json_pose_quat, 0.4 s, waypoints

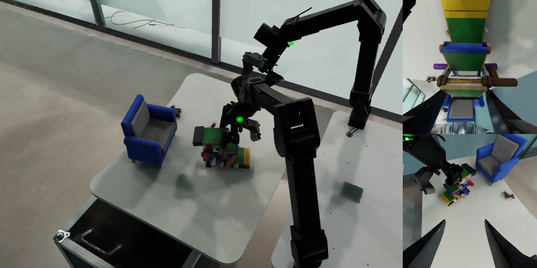R 373 -169 189, 25 73 -64, 95 -32 0, 74. L 383 31 127, 40 18 -90, -40 92 0, 72. Camera 58 757 1024, 32 -58 -75, -88 -48 0
{"right": {"position": [0.373, -0.169, 0.189], "rotation": [0.246, -0.737, -0.528, -0.343], "gripper": 0.074}, "left": {"position": [0.383, 0.031, 0.127], "rotation": [0.221, -0.197, 0.954, 0.047], "gripper": 0.072}}

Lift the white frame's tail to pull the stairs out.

{"left": {"position": [0.428, 0.050, 0.135], "rotation": [0.238, -0.197, 0.950, 0.048], "gripper": 0.069}}
